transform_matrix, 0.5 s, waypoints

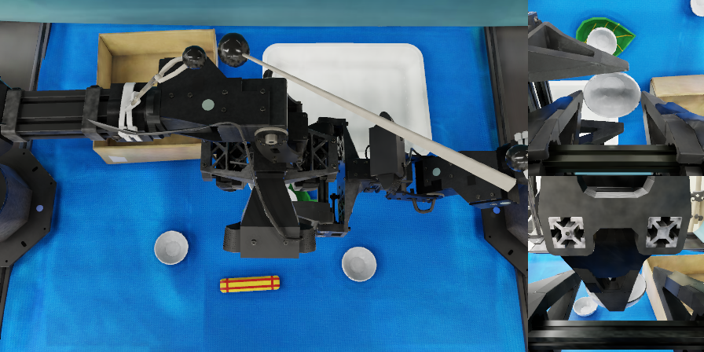R 5 -1 213, 2 100 -1, 100 -2 -1, 68. L 2 0 219, 0 0 -100, -1 100 0, 55. Camera -167 5 798, 28 0 -96, 2 -100 0
right matrix: 0.008 1.000 0.018 0.005 0.006 -0.018 1.000 -0.001 1.000 -0.008 -0.006 0.213; gripper: 0.068
left matrix: -1.000 -0.008 -0.004 0.002 -0.008 1.000 0.004 0.000 0.004 0.004 -1.000 0.219; gripper: 0.055

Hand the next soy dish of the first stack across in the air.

right matrix: 0.014 1.000 0.011 0.001 0.009 -0.011 1.000 0.000 1.000 -0.014 -0.009 0.212; gripper: 0.064
left matrix: -1.000 -0.006 -0.004 0.002 -0.006 1.000 0.003 0.000 0.004 0.003 -1.000 0.219; gripper: 0.015
